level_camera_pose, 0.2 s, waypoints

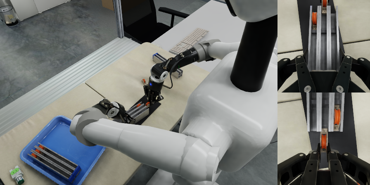R 59 834 665, -16 98 -14, -64 0 77, 14. L -51 838 576, 42 84 34, 64 0 -77, 64. Camera 881, 0 75 66, 100 0 0
R515708416484598486436500577014 L487710394542584534564500423064

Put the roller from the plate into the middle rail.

R513709415484598486436500577000 L487710394542584534564500423023
